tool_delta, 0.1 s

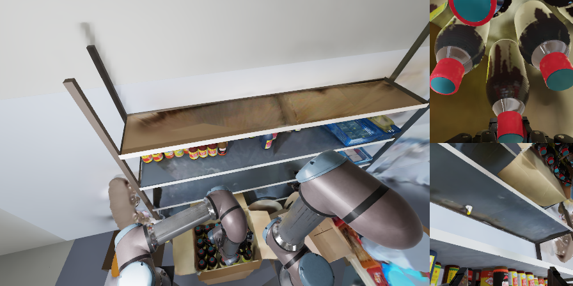R 393 885 551, -68 55 49, -59 0 -81, 87. L 195 1425 310, 47 77 -43, 68 0 74, 29. Camera 992, -2 73 68, 100 2 0

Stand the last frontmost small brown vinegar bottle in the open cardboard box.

R500500500500500500501 L515500518500499500528
